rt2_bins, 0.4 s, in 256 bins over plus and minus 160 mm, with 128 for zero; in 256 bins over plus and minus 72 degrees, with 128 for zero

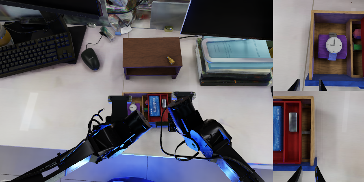R 320 -134 105, 43 4 -90, 9 -100 0, 18. L 300 57 102, 51 4 -86, 8 -100 0, 24. Camera 145 -5 769, 37 3 -93, 7 -100 0

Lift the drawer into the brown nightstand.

0 143 131 95 128 128 128 207 145 130 101 128 129 128 214
